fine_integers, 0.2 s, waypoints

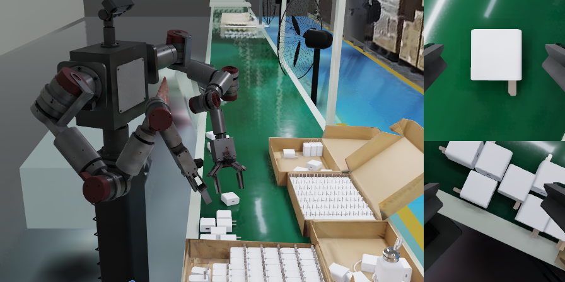R 414 -261 135, 30 29 -91, 70 -72 0, 82. L 425 -11 42, 30 -31 -90, -71 -70 0, 81. Camera 941 -1613 857, -32 88 -34, 94 35 0
41407,-26111,13483,-27045,-10948,-5938,8173,42528,-1124,4160,26835,-11220,5997,8079

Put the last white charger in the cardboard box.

41411,-26101,13478,-27046,-10943,-5938,8238,42511,-1229,3773,26843,-11198,5907,8246
